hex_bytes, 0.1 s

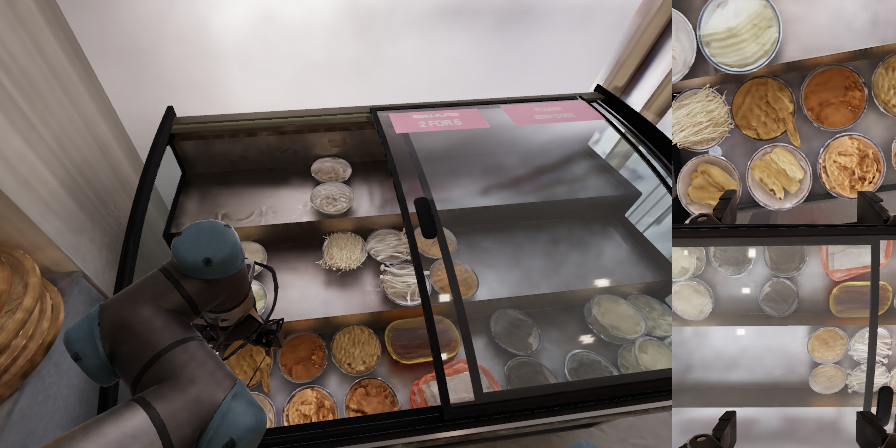R 492 307 298, -4 88 47, -99 1 -10, 87. L -171 603 237, -7 100 1, 100 7 -5, 87. Camera 923, 0 74 68, 100 0 0

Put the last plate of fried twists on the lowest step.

done
